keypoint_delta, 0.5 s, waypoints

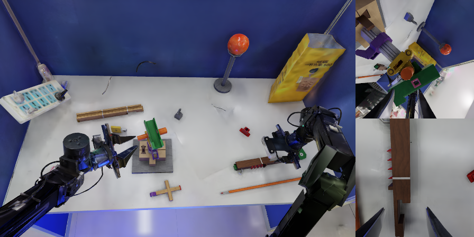R 429 795 373, -25 97 -3, -21 -2 98, 51. L -82 674 341, 73 33 60, -21 -73 66, 27. Camera 853, 7 84 54, 100 -8 0

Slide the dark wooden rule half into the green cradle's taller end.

R499501498498499491496501500 L500500500499497503501503497
